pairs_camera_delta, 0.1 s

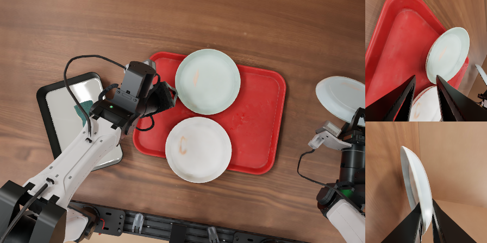R 435 -19 713, 25 -93 26, 5 -25 -97, 14. L -37 -71 785, 48 -22 85, 80 -27 -53, 39. Camera 842, 0 -6 -100

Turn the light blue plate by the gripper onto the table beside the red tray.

R: position x=+1 y=-3 z=+13 rotation rx=-1.4 ry=+0.3 rz=-0.4 grip=-14 | L: position x=+7 y=-6 z=+9 rotation rx=+1.0 ry=+0.2 rz=+3.1 grip=+1
